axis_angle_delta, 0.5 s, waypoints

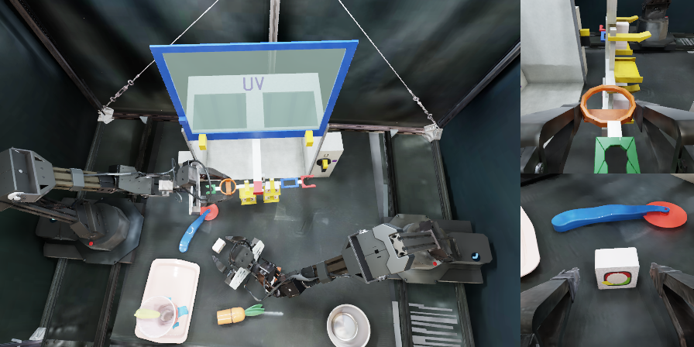R -34 115 28, 48 81 -33, 86 -52 -2, 61. L 116 99 159, 13 -96 -26, -99 -13 -3, 45. Camera -192 -4 1000, 39 2 -92, 6 -100 1

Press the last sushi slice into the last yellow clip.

right position: 0.4 0.8 -0.6; rotation: -0.83 -0.54 -0.15 1.2; gripper: 6.2
left position: 0.1 -0.1 0.3; rotation: -0.96 -0.18 0.20 0.4; gripper: 0.0
